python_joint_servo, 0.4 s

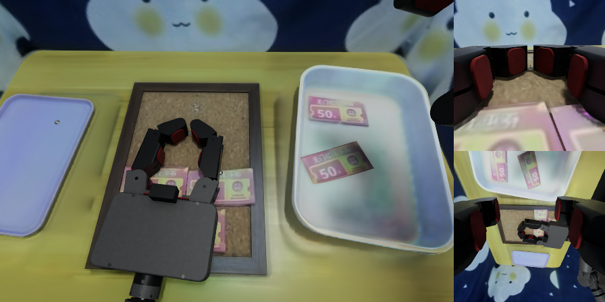R joints 52 98 74 48 -150 -92 -95, 453 -263 286, 8 25 -97, -100 2 -8, 106. L joints 67 103 20 -48 57 85 -123, 544 15 27, 99 -12 -6, -12 -99 -5, 2. Camera 277 -76 432, 44 3 -90, 1 -100 -2
right.servo_j([0.908, 1.705, 1.295, 0.842, -2.613, -1.607, -1.659])
right.gripper.move(0.106)
left.servo_j([1.168, 1.804, 0.346, -0.845, 1.003, 1.485, -2.144])
left.gripper.move(0.002)

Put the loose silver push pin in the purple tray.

right.servo_j([0.903, 1.700, 1.294, 0.835, -2.615, -1.607, -1.663])
left.servo_j([1.165, 1.792, 0.334, -0.906, 1.007, 1.504, -2.096])
left.gripper.move(0.001)
